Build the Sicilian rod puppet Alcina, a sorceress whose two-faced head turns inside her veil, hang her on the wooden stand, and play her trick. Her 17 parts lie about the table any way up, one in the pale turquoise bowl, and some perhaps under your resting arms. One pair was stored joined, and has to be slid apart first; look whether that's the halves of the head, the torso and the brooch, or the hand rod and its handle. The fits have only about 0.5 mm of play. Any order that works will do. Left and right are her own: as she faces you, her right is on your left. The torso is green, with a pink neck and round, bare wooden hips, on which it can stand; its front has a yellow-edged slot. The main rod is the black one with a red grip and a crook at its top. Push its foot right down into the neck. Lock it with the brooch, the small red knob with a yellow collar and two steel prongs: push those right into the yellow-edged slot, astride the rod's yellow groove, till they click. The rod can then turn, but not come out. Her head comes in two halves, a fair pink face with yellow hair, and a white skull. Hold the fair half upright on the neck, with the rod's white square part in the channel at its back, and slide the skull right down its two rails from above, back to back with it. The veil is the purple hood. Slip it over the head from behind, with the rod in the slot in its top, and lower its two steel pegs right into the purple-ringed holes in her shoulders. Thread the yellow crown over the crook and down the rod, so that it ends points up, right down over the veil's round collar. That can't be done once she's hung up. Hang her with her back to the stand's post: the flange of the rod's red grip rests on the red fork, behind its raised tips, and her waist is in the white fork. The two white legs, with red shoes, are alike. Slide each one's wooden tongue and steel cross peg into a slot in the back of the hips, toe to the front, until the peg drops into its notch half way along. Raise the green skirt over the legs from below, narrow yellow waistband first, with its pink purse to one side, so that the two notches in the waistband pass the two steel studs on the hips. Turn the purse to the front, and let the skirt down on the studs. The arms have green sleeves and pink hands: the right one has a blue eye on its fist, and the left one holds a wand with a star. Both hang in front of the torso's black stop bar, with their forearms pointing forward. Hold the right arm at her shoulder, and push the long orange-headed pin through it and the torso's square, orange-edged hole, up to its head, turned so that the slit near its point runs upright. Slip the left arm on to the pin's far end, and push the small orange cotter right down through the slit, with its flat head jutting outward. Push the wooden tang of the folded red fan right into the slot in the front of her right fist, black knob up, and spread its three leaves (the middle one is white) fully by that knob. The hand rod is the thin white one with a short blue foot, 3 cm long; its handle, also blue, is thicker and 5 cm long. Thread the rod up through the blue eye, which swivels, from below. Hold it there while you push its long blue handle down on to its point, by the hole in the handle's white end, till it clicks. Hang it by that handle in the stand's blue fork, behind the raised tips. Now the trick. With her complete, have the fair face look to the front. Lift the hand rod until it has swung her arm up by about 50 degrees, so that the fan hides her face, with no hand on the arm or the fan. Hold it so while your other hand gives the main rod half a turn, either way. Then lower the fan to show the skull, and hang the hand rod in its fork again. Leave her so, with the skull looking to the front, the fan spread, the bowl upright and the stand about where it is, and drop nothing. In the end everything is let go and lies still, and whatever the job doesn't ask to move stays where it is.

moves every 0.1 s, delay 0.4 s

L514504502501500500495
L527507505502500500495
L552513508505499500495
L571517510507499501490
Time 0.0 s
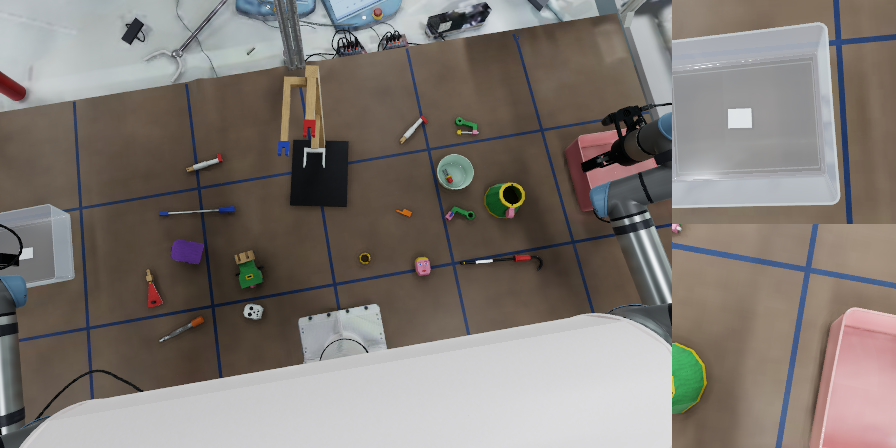C579 R678776343505600506595493530087 L271771272488599502599511511088

L588521509509499501500
L599523508510499501500
L605524506511499501500
L609524503512499500504
L611523500513498500505
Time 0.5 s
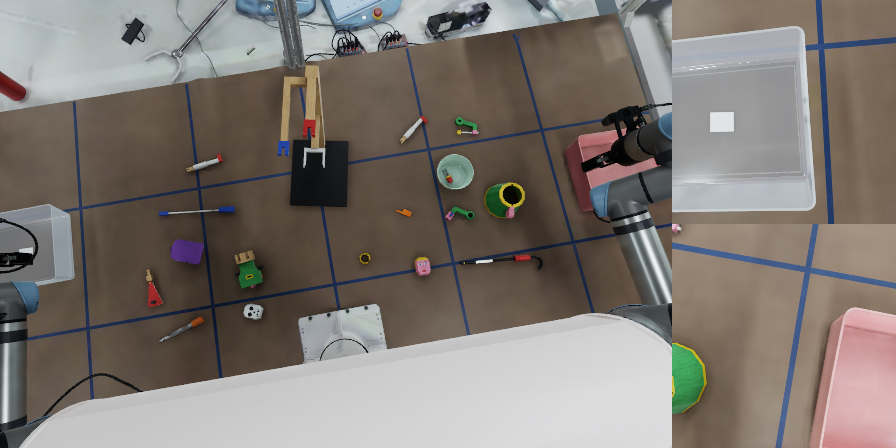C579 R678776343505600506595493530087 L281774274488599505599511512083

L612523498513498500505
L612522495514498500505
L612522494514498500500
L612522491515498500500
L612522489515498500500
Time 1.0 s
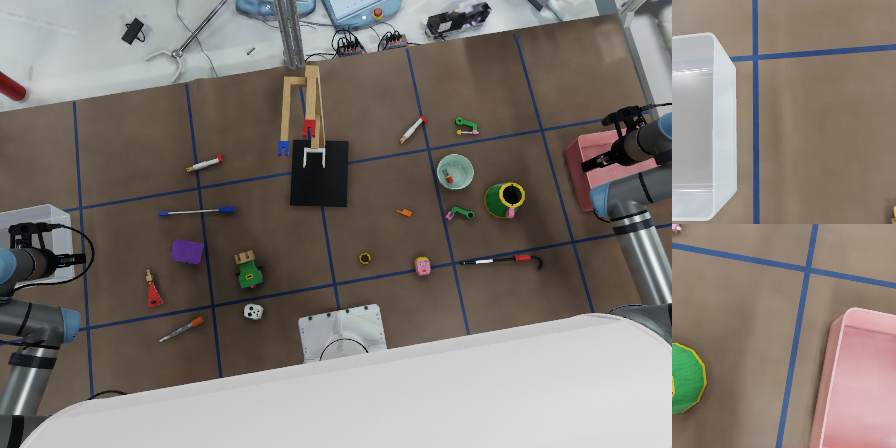C579 R678776343505600506595493530087 L312781276486598516598512514079

L612522486516498500500
L612522484516498500500
L611522481517498500500
L610522479517498500500
L610523476518498500500
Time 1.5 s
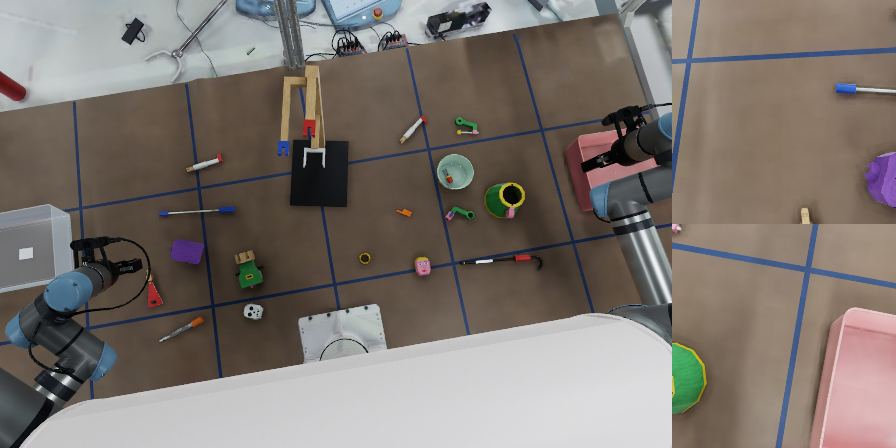C579 R678776343505600506595493530087 L345789274484594529598511518083

L609523473518498500500
L608524468518498500500
L607524464518498500500
L605525459519498500500
L603526456520498501500
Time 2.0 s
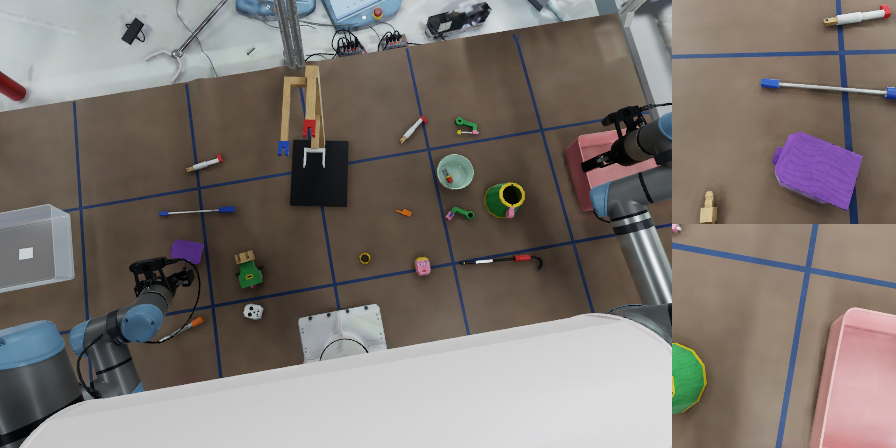C579 R678776343505600506595493530087 L378796269482588545597509522083

L599532457522498501500
L597536459524498501500
L573538483522498501500
L550538505519499501500
L529528513513500501500
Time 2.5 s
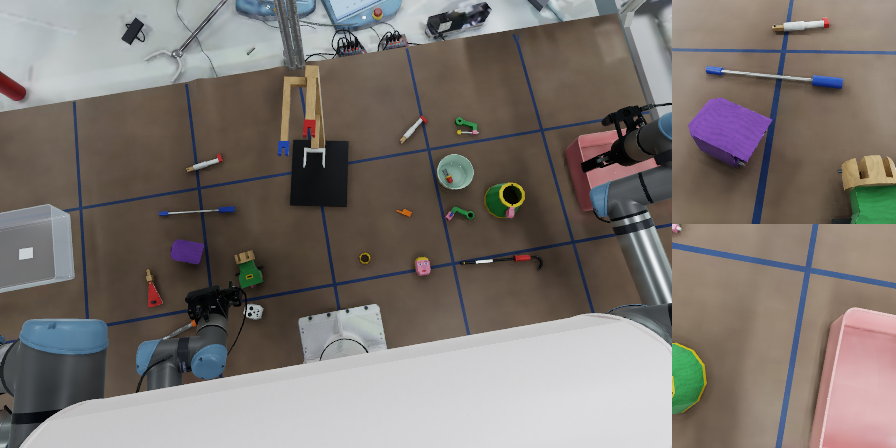C579 R678776343505600506595493530087 L409805258479577560596505526083

L515519514508500500500
L506510510505500500500
L503505506
L501502503
L501501502
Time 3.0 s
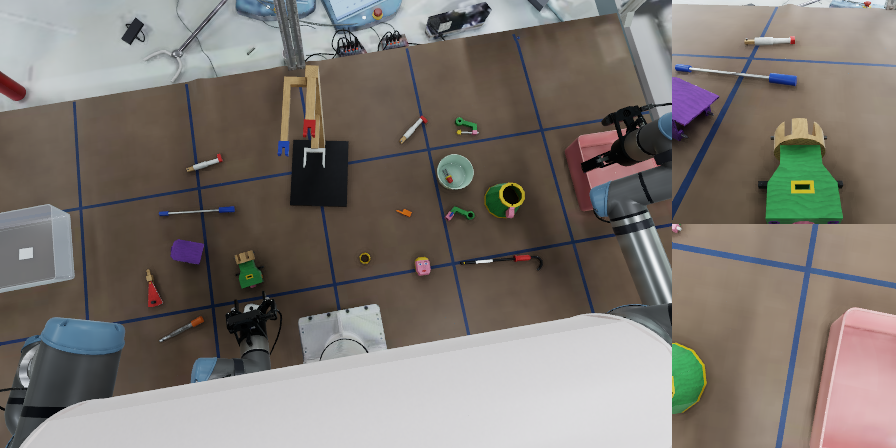C579 R678776343505600506595493530087 L428815253477564574596501529083

hold
hold
hold
hold
hold
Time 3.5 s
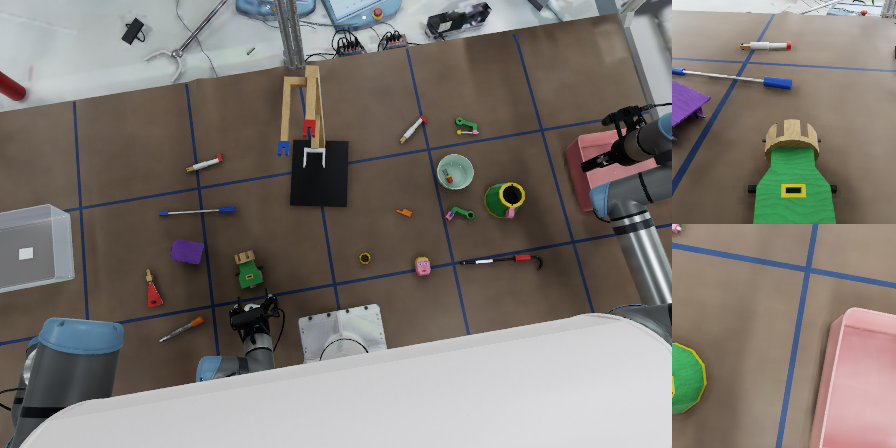C579 R678776343505600506595493530087 L430817256477560576596500529083

L498503504
L496506509
L494509513
L493511516
L493511515
L493510515
L493510514
L493509513
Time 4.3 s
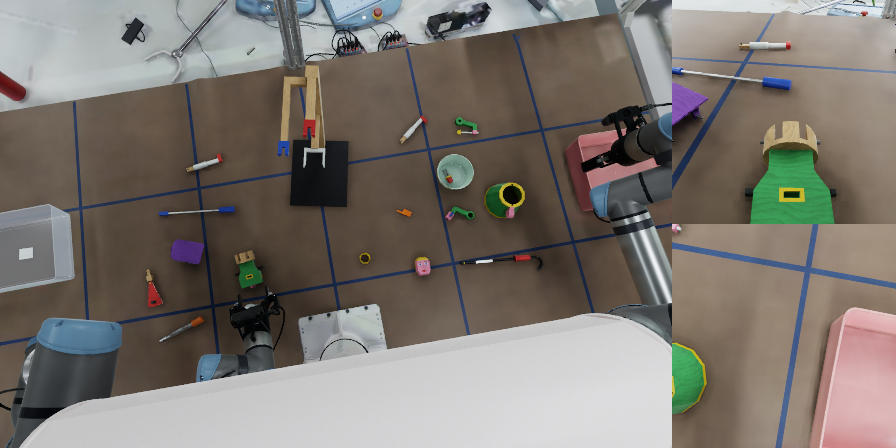C579 R678776343505600506595493530087 L429818258477560576596499529083

L494509512
L494508511
L495507509
L495507508
L496506507
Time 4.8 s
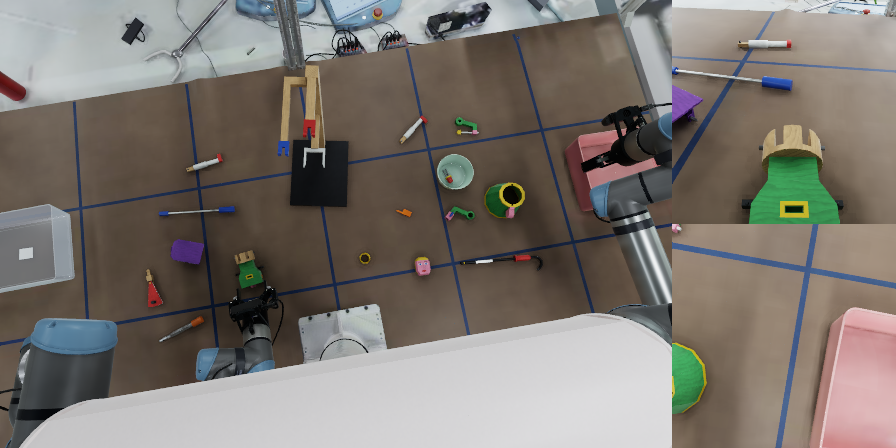C579 R678776343505600506595493530087 L428821262477560576596499529083

L496506507
L497506506
L497505506
L497505505
L498504504
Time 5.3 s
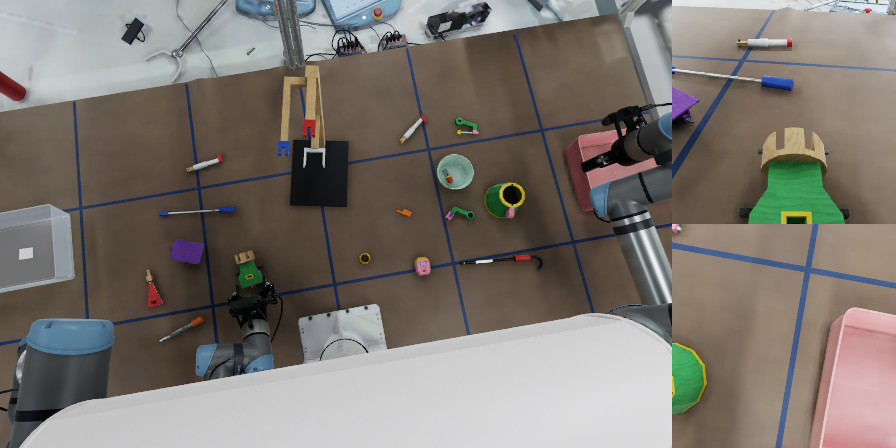C579 R678776343505600506595493530087 L427823265477560576596499529083

L498504504
L499503504
L499503503
L499503503
L499503503
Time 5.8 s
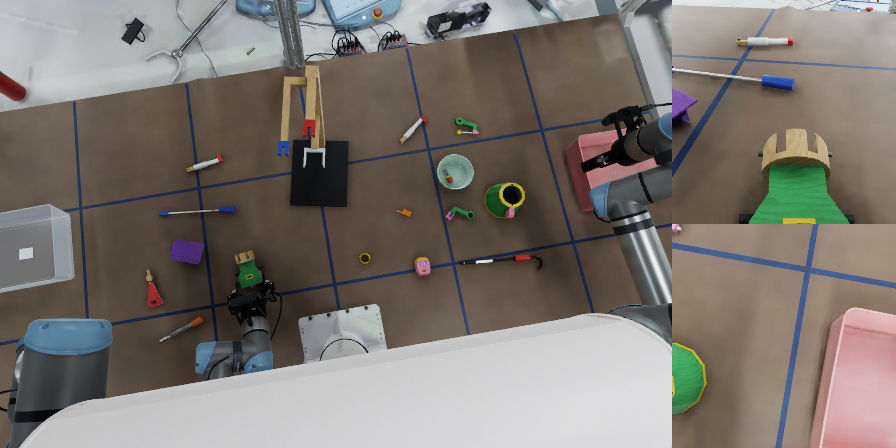C579 R678776343505600506595493530087 L426825267477560576596499529083

L499503503
L499503503
L499503503
L499503503
L499503503
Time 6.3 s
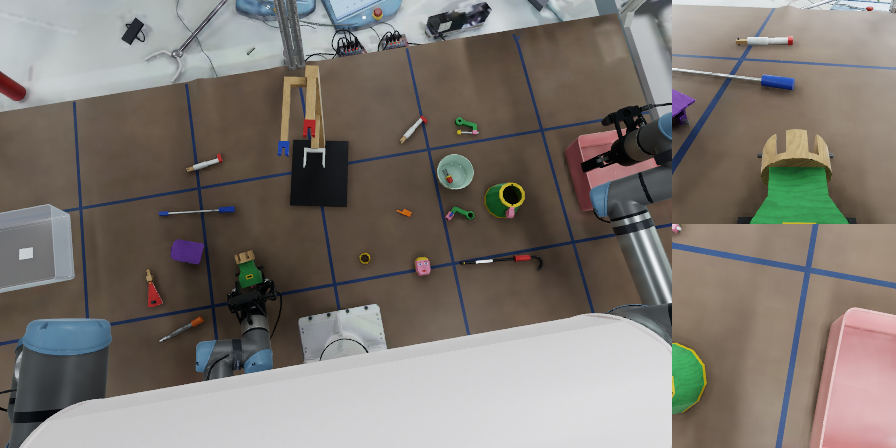C579 R678776343505600506595493530087 L425825268477560576596499529083

L499503503
L499503503
L499502502
hold
hold
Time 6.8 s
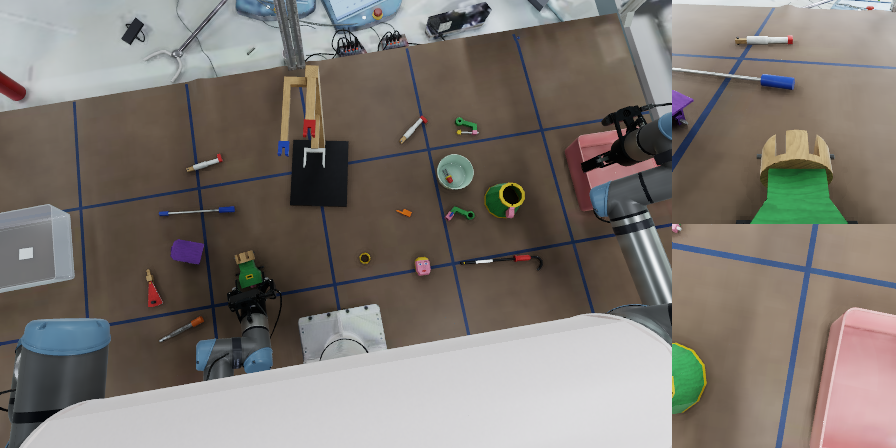C579 R678776343505600506595493530087 L425826269477560576596499529083

hold
L500501500499500500460
L500500500499500500460
L500500500500500500460
hold
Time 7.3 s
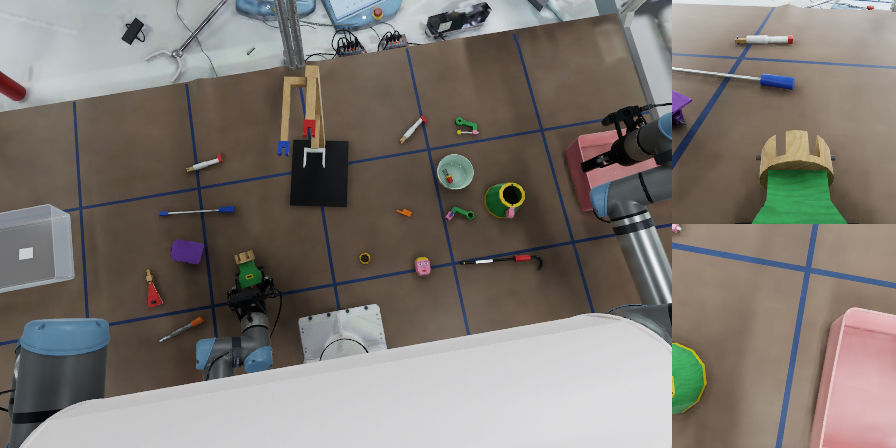C579 R678776343505600506595493530087 L425827269477560576596499529083

L500500500500500500460
L500500500500500500460
L500500500500500500460
L500500500500500500460
hold
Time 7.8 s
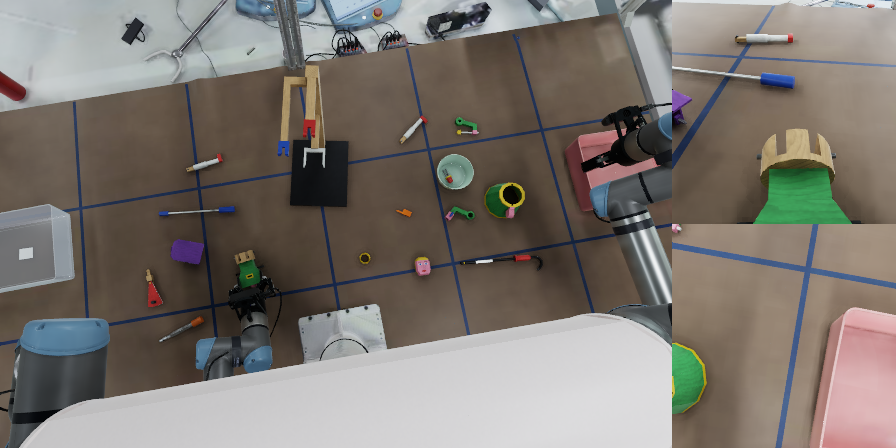C579 R678776343505600506595493530087 L425827269477561576596500529069

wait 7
L500486500498501501490
L501472501497502501490
L507458511487507504490
L512448521477512507490
L522446537467517510490
L532447549459521512490
L544452555454524512490
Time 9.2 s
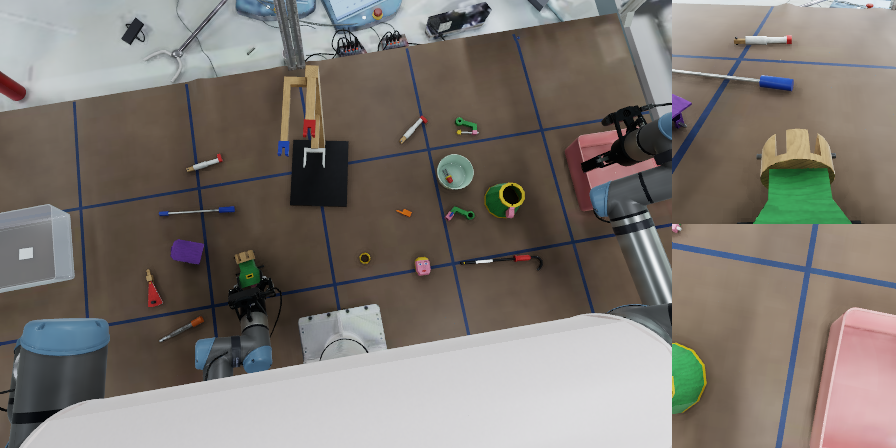C579 R678776343505600506595493530087 L425824269478562575596500528069

L551456558451526513490
L559462553450526512490
L563467548450527513490
L569473536449526513490
L573477526449526513490
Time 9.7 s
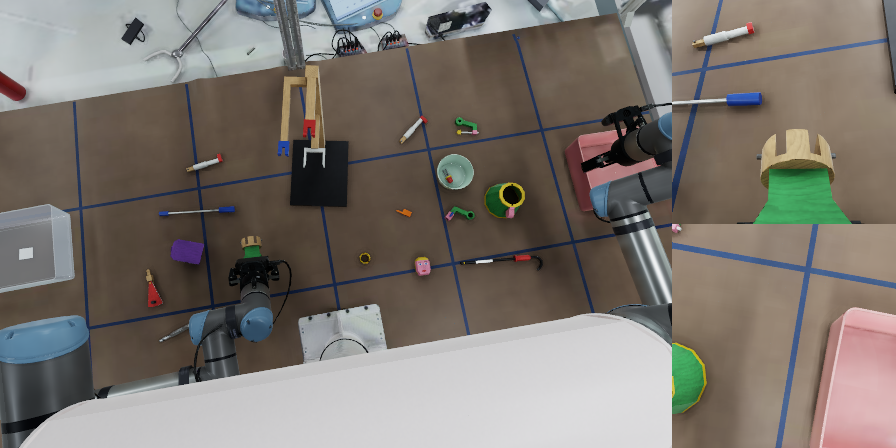C579 R678776343505600506595493530087 L432810281479582554598519509069

L577483512449525513490
L580487501449525513490
L581495489449525513490
L582502480449525514490
L573511477452523513490
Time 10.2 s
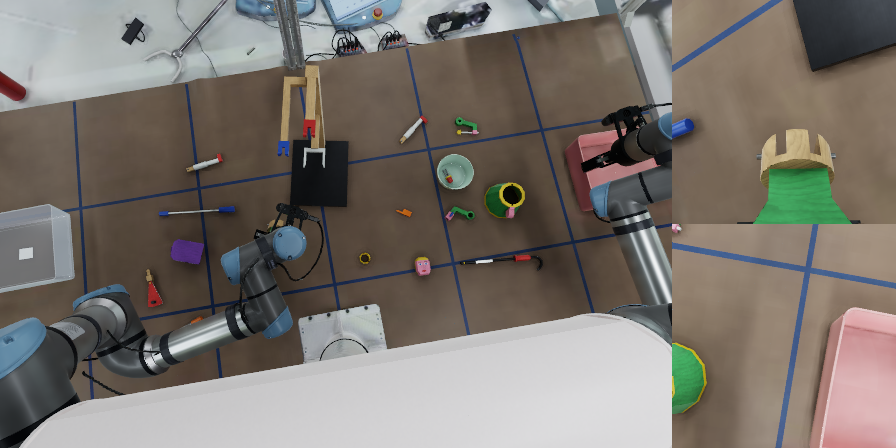C579 R678776343505600506595493530087 L449803293476596516592528473069

L564519475456522512490
L547525478463518510490
L532528483471514508490
L519528488480509505490
L511527492488505503490
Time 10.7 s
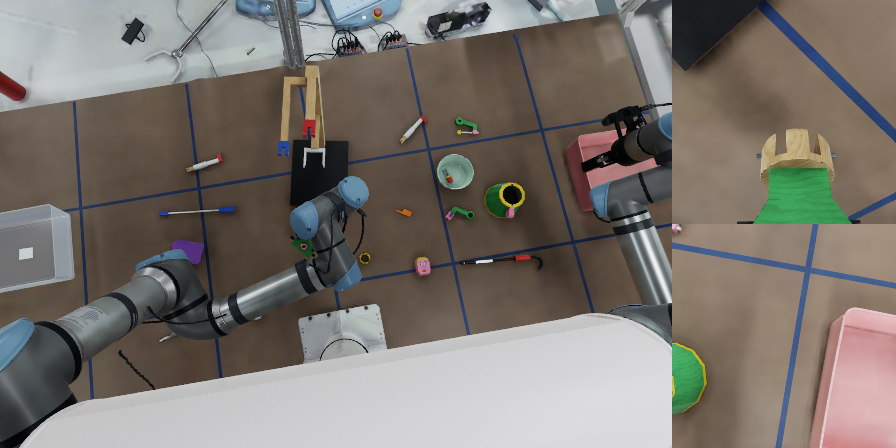C579 R678776343505600506595493530087 L474803291458586471575515435069

L506523495493503501490
L504520497497502500490
L503514498
L503509498
L502505499
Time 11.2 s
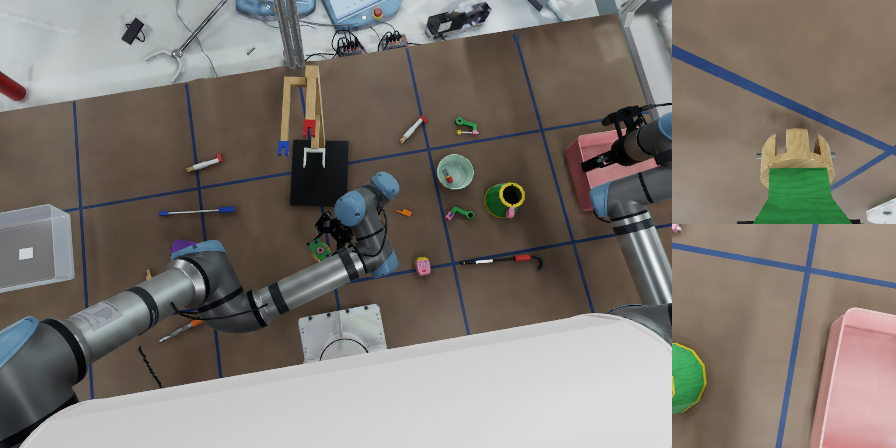C579 R678776343505600506595493530087 L483811287446571455565501424069

L502502499
hold
hold
hold
hold
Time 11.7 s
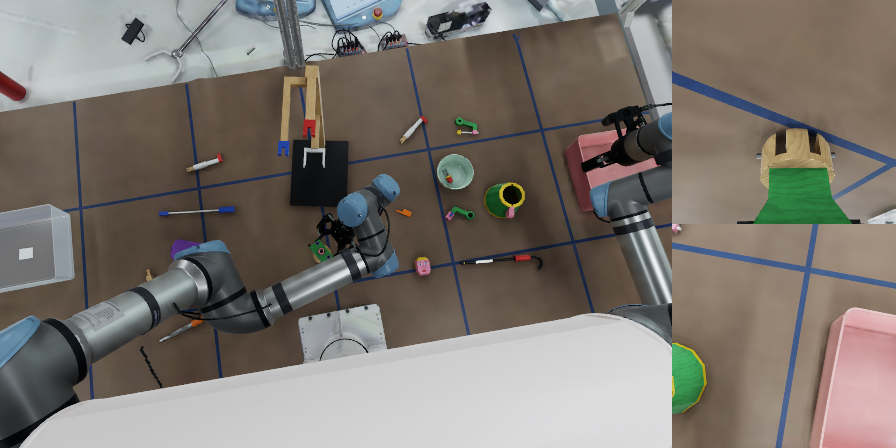C579 R678776343505600506595493530087 L484816286446571454564499423069

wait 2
L500499500500499500514
L500499500500499500514
L500499500500499500514
L500500501500500500514
L499500501500500500514
hold
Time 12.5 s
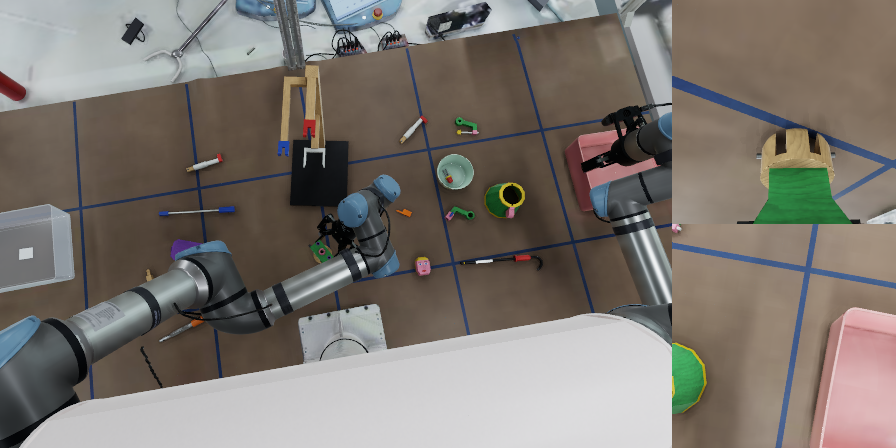C579 R678776343505600506595493530087 L484816286446571454564499423069

hold
hold
hold
hold
hold
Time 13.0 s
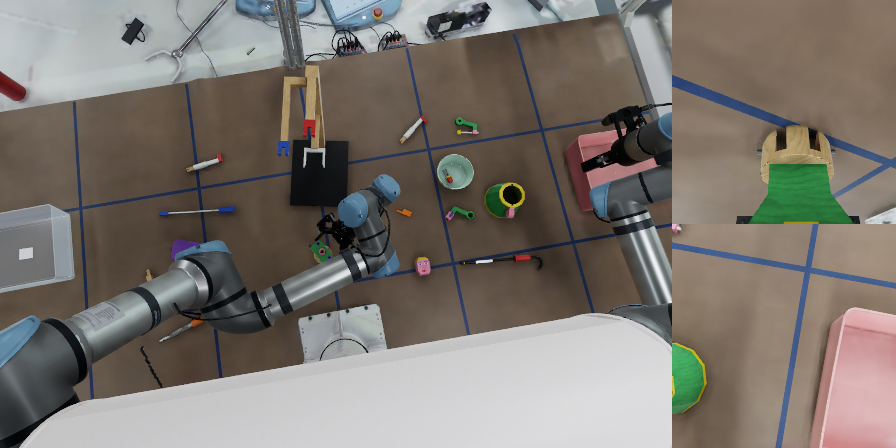C579 R678776343505600506595493530087 L485816286446571454564499423083

hold
L504495503
L509490507
L517480513
L524471519
L520475516
L515481512
L509488507
L504493503
L502496502
L501498501
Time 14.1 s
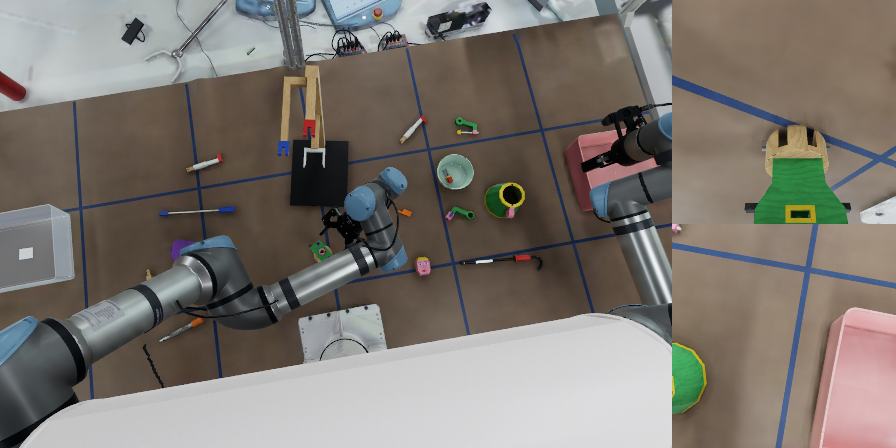C579 R678776343505600506595493530087 L489810290446571454564499423083

hold
hold
hold
hold
hold
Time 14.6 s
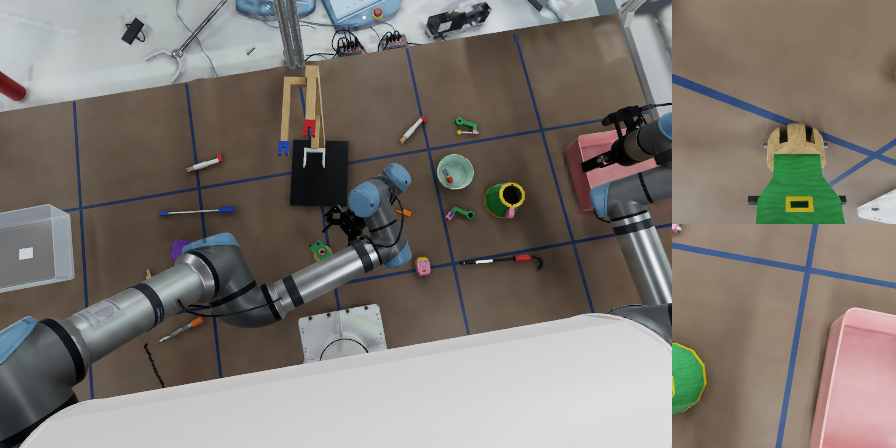C579 R678776343505600506595493530087 L490808291446571454564499423083

R493507490498495501460
R486515480495490502460
R474525463490478505460
R463532450485467508490
R456536441480457510460
R453537437477451512470
R453537436475447513483
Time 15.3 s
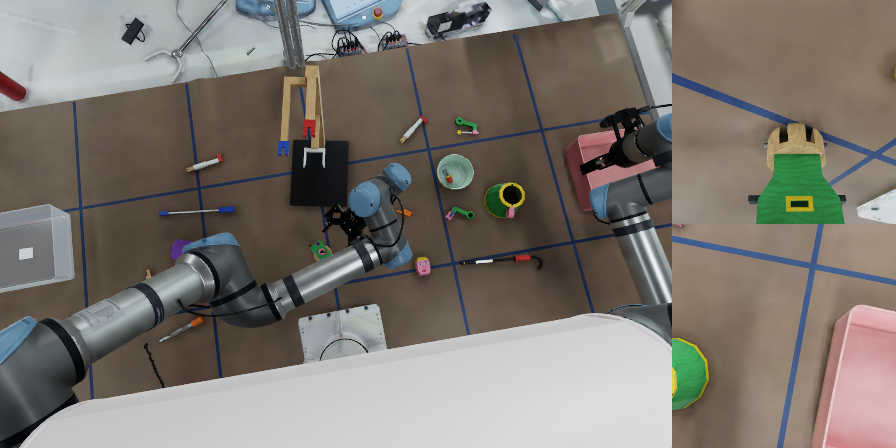C579 R677777341504600505594495533081 L491808291446571454564499423083

R454537436474445513483
R456539437474444514493
R458540438474443514500
R461547437474444514500
R464554436475445513500
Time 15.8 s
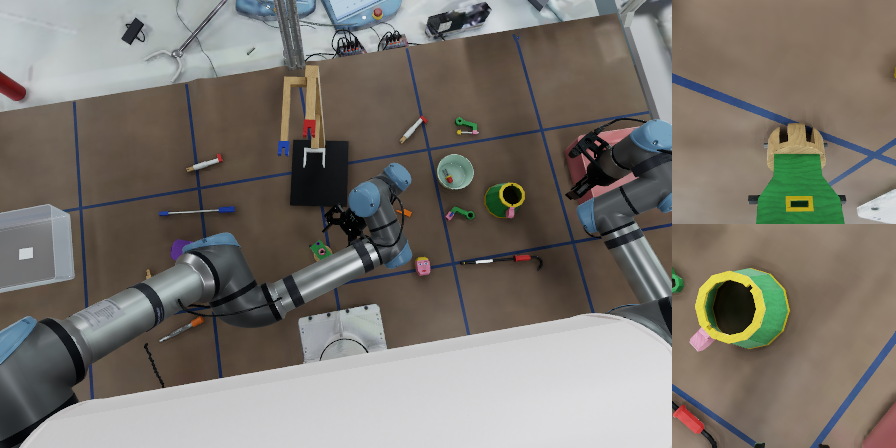C579 R666787326497599487575511565038 L491808291446571454564499423083

R473558441479456511500
R479559448484467508500
R487544463490479505500
R492530476494488503500
R497517486497494502500
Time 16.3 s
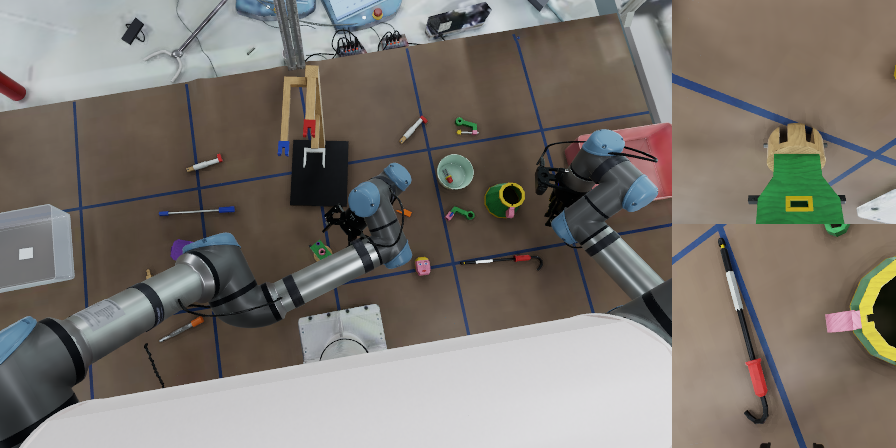C579 R652801305501590457519542589031 L491808291446571454564499423083

R500509492498497501500
R501505496
R501502498
R501501499
hold
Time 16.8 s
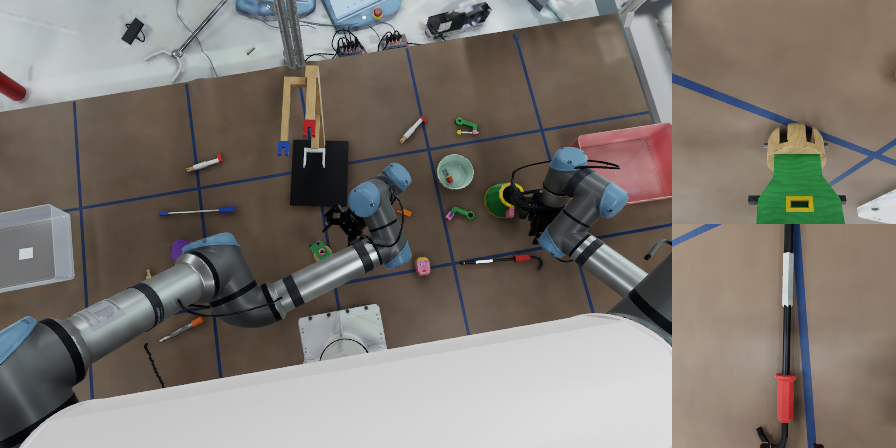C579 R647813295507585448496552585031 L491808291446571454564499423083

hold
hold
hold
R501504497
R502509494
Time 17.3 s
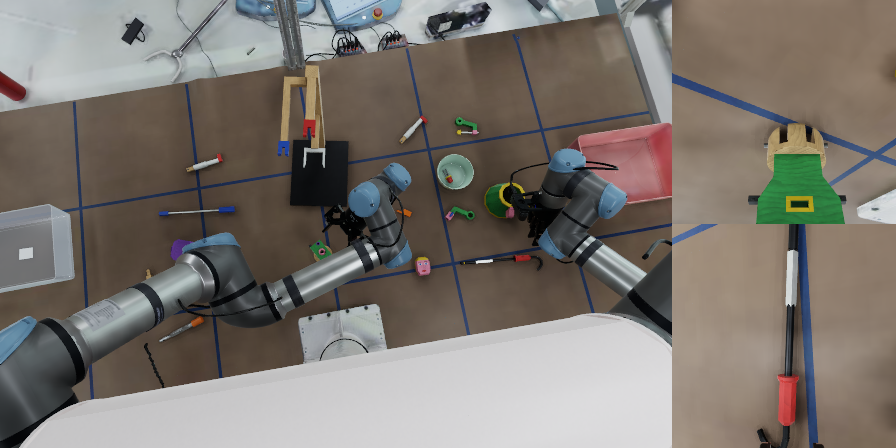C579 R648814294507585448495553585031 L491808291446571454564499423083

R503514491
R504517488
R505519487
R504516489
R504515489499501500500
R504515489
R504514489
R504514490
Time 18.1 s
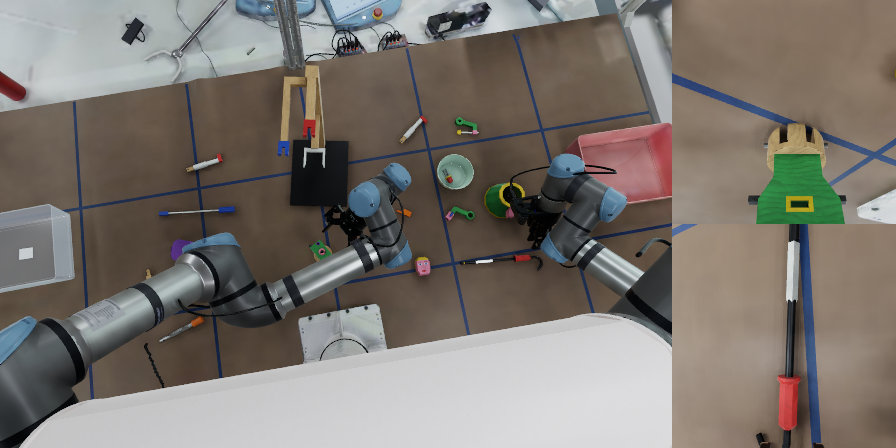C579 R649818292507585448495553585031 L491808291446571454564499423083

R503513490
R503512491
R502509493
R502509494
R501508495
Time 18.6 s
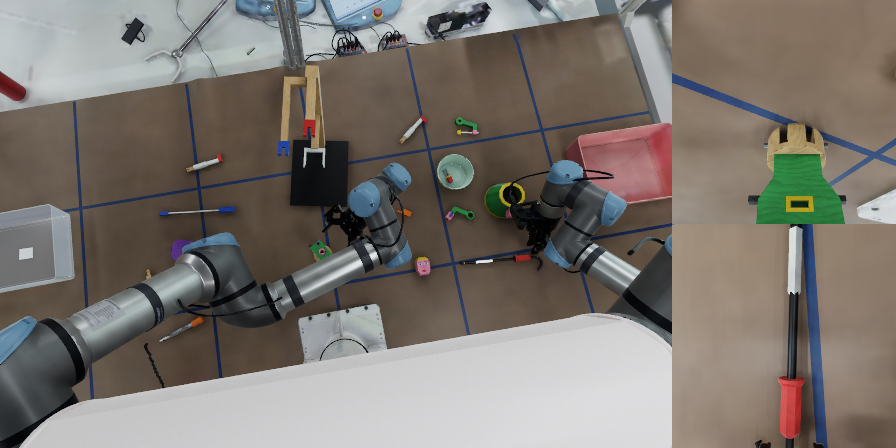C579 R650823288507584447495553584031 L491808291446571454564499423083

R501508495
R501508495
R501507495
R501507495
R501506496
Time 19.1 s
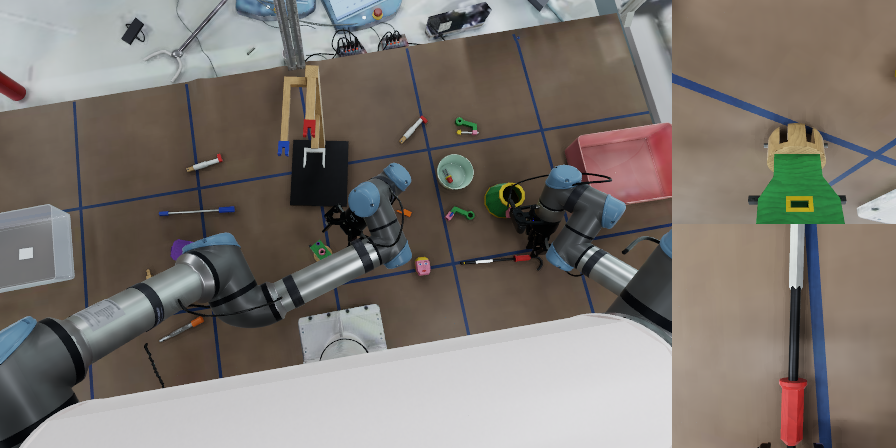C579 R650825286507584447495554584031 L491808291446571454564499423083

R501506496
R501505497
R501505497
R501505497
R500504497
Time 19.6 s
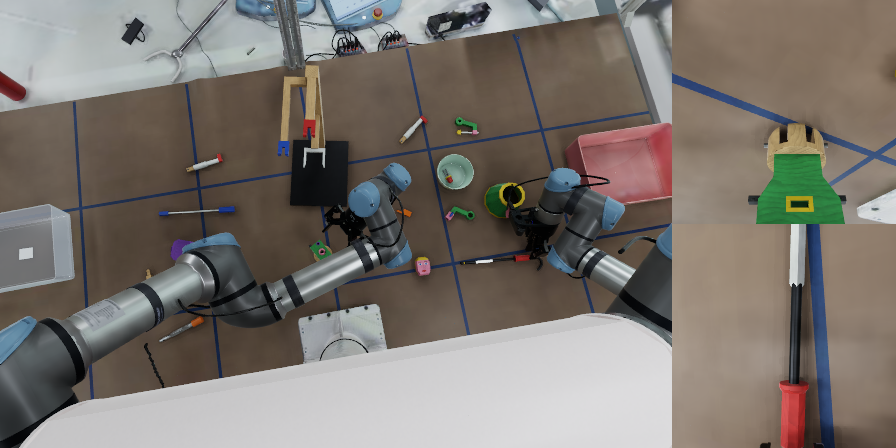C579 R651828285506584447495554584031 L491808291446571454564499423083

R500504498
R500504498
R500504498
R500504498
R500504498
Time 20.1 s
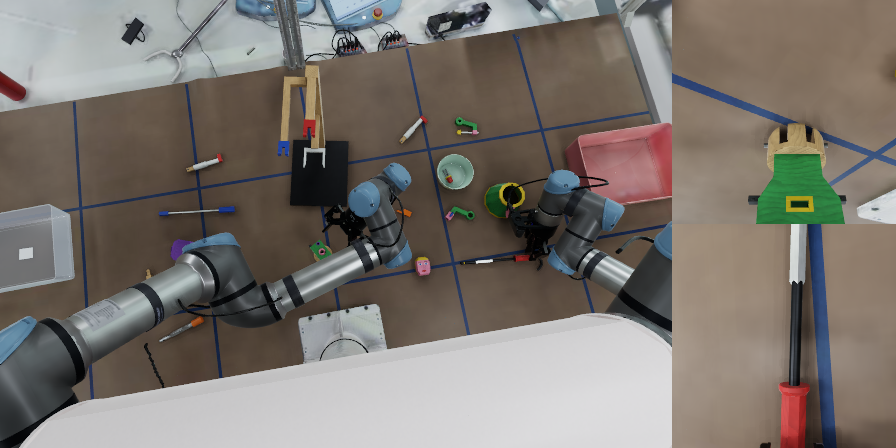C579 R651829284506584447495554584031 L491808291446571454564499423083

R500503498
R500503498
R500503498
R500503498
R501502499
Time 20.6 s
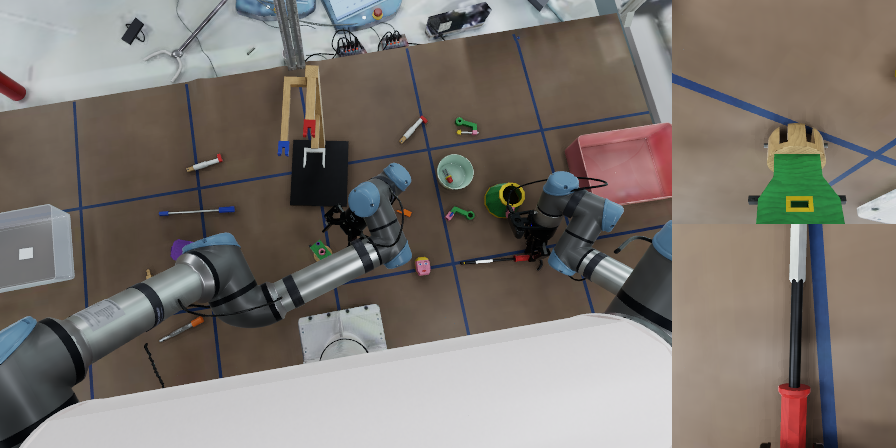C579 R651830283507584447495554584031 L491808291446571454564499423083

hold
hold
R500501500500500500469
R500500500500500500469
R500500500500500500469
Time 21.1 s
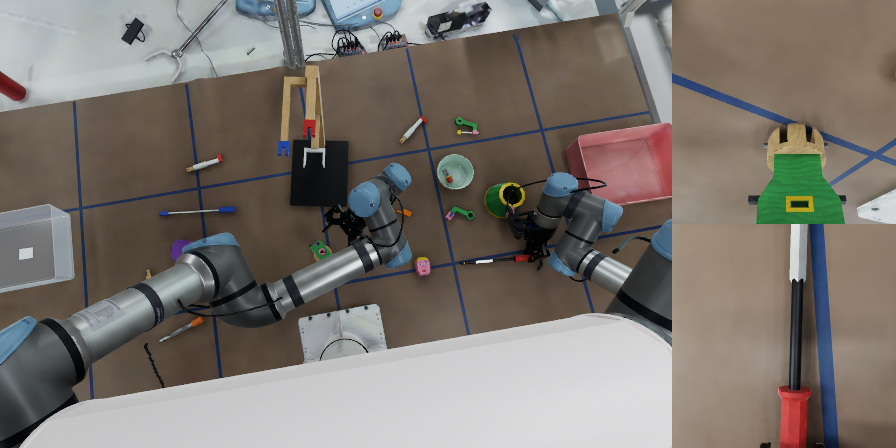C579 R651831283507584447495554584031 L491808291446571454564499423083

hold
R500500500500500500481
R500500500500500500483
R500500500500500500483
R500500500500500500483
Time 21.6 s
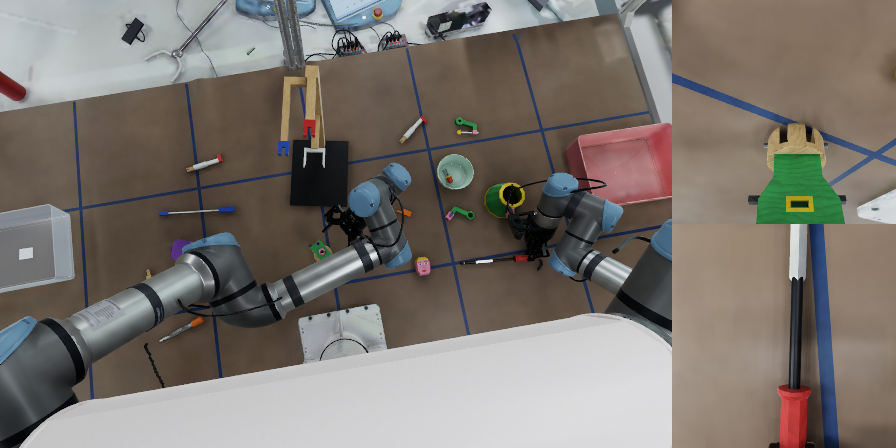C579 R651831283507584447495554584018 L490808291446571454564499423083

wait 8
R500489501501498501490 L491491500
R500477501501496502490 L482482500
R491469503504485510490 L465469502501502498500
R480463505508473517490 L449458506502502496500
R463461503511463523490 L434451505503504494500
R449460501514455528490 L423448503504505492500
R433459498516451530490 L415455493503505493500
R421458495517449531490 L410462483503505494500
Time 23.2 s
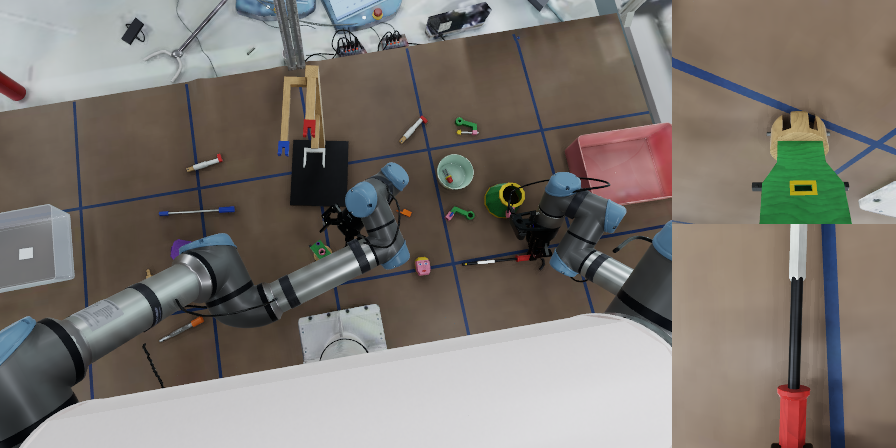C579 R651827283507585448490552585017 L487804291446571455563498423083

R411457492518448531490 L406481477501502497500
R404457491519449531490 L404497474500500500500
R399456490519450531490 L402513478499498503500
R396456489520452530490 L401523482498496505500
R395455489520454529490 L401527487498495506500
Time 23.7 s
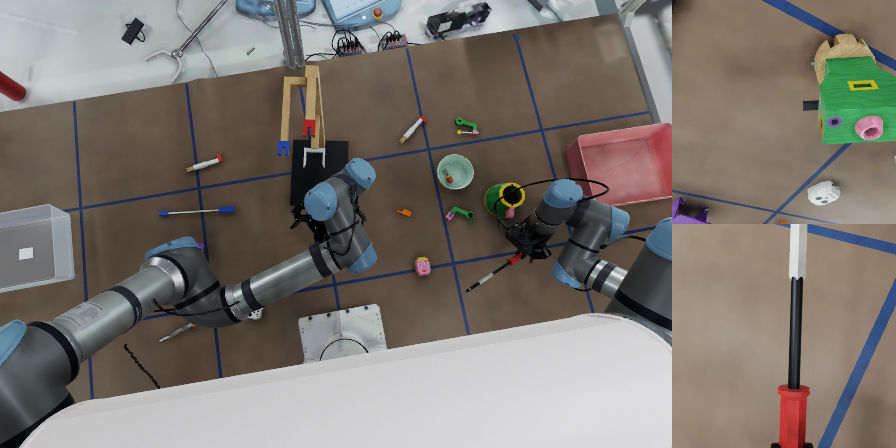C579 R636816283502593463441531575017 L465791290449576459559496420083

R395455489521456529490 L400528491498495507500
R394454490521457528490 L406522494498496505500
R393453491522459528490 L411516495498497504500
R394452492523461527490 L436506495501504501500
R394452493523462527490 L459498495504511498500
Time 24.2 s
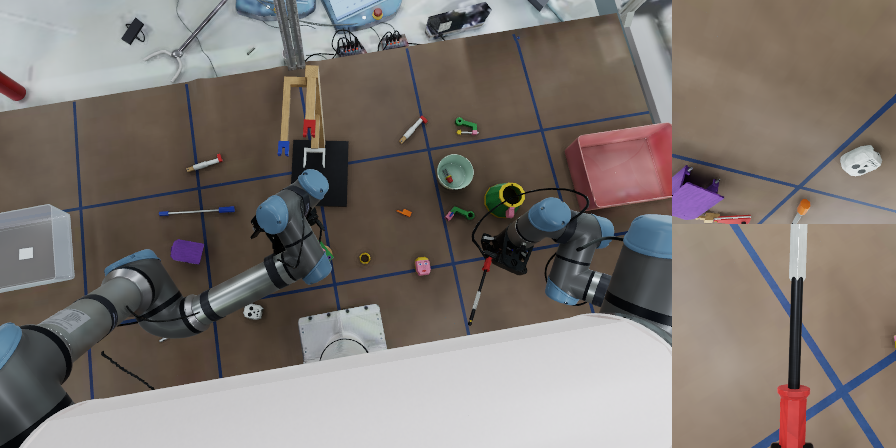C579 R607804281487597480407495537017 L436794284448574457561497421083

R395451495524464527490 L480490501509521494500
R395450496525465527490 L494484507513529490500
R396448497526467527490 L511490500517535486500
R397447498527468527490 L524497492519537483500
R397445500527470527490 L540511474521536481500
